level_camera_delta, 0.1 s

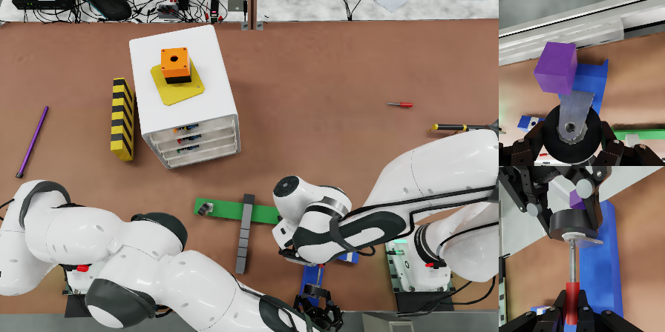R 217 969 57, 37 81 -45, -84 50 21, 16. L 197 976 -37, 18 67 72, -97 0 25, 64. Camera 1039, 0 93 36, 100 1 0

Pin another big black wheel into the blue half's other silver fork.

R500500500500500500485 L500500506501499500460
